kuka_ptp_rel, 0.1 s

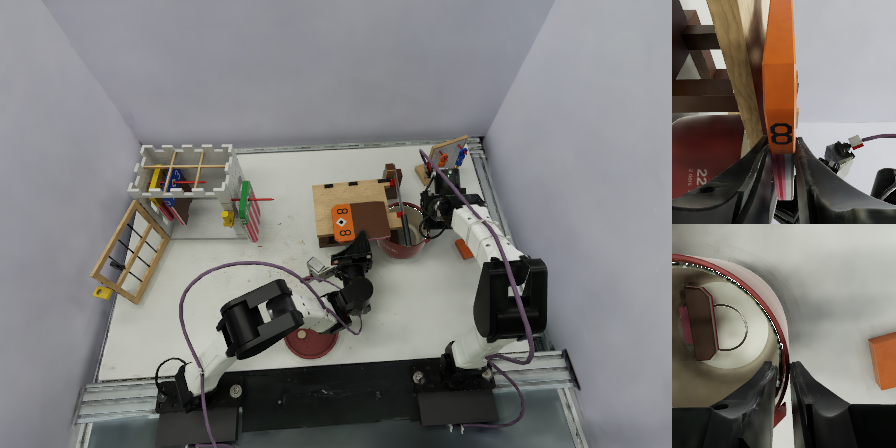R joints 0 96 68 -33 2 3, 386 -307 103, 50 -2 -87, -5 -100 -1, 8. L joints -67 130 66 63 -72 -90, 336 -108 143, 100 8 0, 0 -1 100, 14. Camera -99 -21 995, 49 -3 -87, -7 -100 -1

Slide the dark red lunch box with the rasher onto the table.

R: PTP_REL {A1 -0.01, A2 -2.08, A3 -2.05, A4 -0.09, A5 -0.02, A6 0.04}
R: GRIP(0.0)
L: GRIP(0.0)
